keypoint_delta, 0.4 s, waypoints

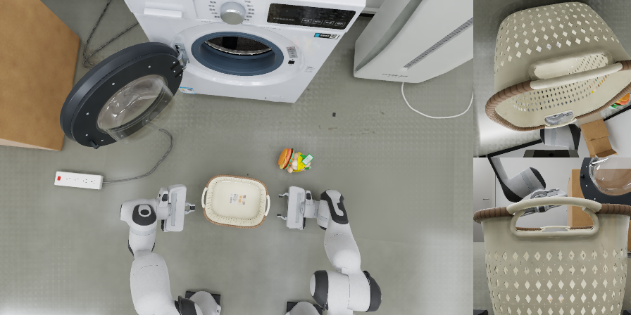R 213 1377 -92, -100 0 10, 10 0 100, 78. L -190 1235 -90, 91 42 1, 10 -26 96, 0. Camera 1452, 0 99 10, 100 0 0

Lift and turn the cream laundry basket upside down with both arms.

R500500500501501500501500500 L464584540517452482517453483
